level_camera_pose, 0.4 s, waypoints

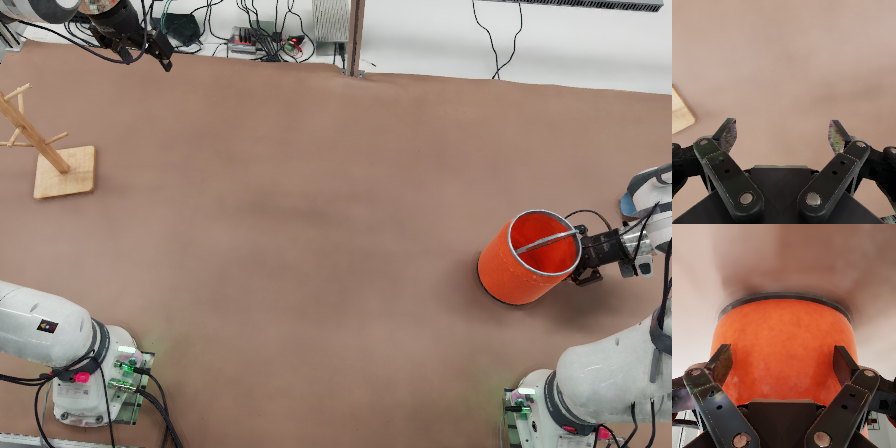R 579 1061 419, -72 70 -4, 6 1 -100, 84. L -369 688 704, 11 99 11, 96 -8 -25, 84. Camera 1124, 2 90 45, 100 -2 0
R645765355428570496506501400084 L408672426511599511596492475084

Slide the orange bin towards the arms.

R625764351430571497505500400084 L419678414520597516591488461084
